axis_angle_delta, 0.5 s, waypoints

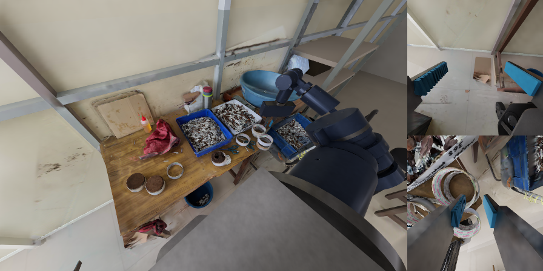R 347 -728 85, 0 1 -100, -61 -79 -1, 28. L 414 424 -108, 72 -1 -69, 0 -100 1, 92. Base. Head -38 50. Camera 139 -50 656, 51 -41 -76, -62 -78 1

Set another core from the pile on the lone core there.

right position: 0.1 -0.5 -3.7; rotation: 0.30 -0.90 0.30 0.1; gripper: 2.8
left position: 0.0 0.0 0.0
base: 0.0 0.0 0.0
